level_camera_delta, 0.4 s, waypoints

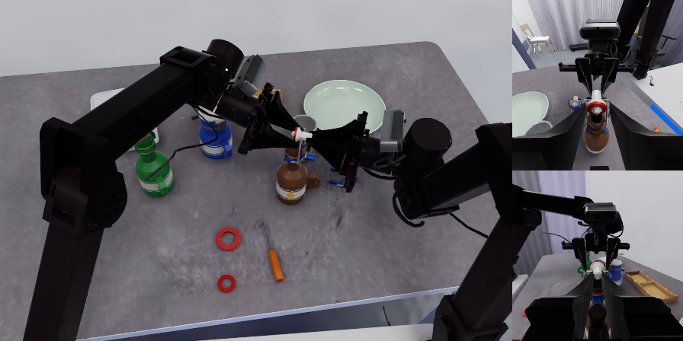R 99 526 470, -96 -6 29, 29 0 96, 13. L 65 528 478, 89 39 -26, -28 -1 -96, 35. Camera 717, 0 80 60, 100 0 0

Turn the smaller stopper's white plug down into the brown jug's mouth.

R502500501500501500494 L496498503500499499499
